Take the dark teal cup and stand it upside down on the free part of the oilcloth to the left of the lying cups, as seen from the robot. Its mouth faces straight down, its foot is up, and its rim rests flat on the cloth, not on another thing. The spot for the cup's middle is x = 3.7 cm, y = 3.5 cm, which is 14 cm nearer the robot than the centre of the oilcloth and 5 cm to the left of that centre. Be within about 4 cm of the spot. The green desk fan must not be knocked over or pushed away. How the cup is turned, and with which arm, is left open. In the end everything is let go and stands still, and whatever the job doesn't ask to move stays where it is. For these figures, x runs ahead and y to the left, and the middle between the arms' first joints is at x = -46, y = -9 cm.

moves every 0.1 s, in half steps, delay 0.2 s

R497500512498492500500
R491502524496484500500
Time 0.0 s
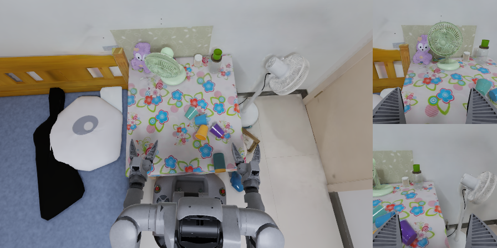C570 R581782325505536593600503494119e552733164 L451780329503535594600500497119e441728166

R482502539494470500500
R476502545490460500500
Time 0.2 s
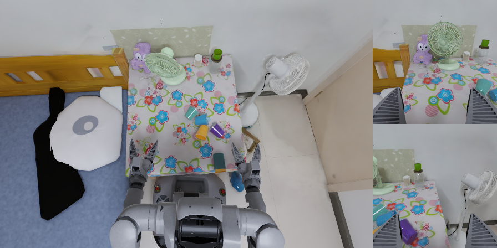C570 R581782326501537593600503497119e554737166 L451780329503535594600500497119e441728166

R472502543488448499500
R468504539488442497500
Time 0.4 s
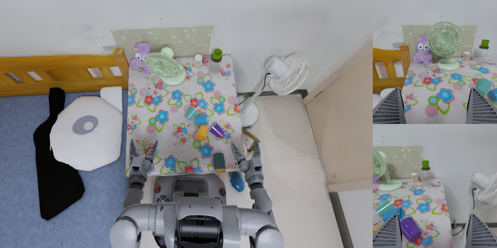C570 R579783330491540591600503509119e561746170 L451780329503535594600500497119e441728166

R471508533490440492500
R473510525490438490500e673518612
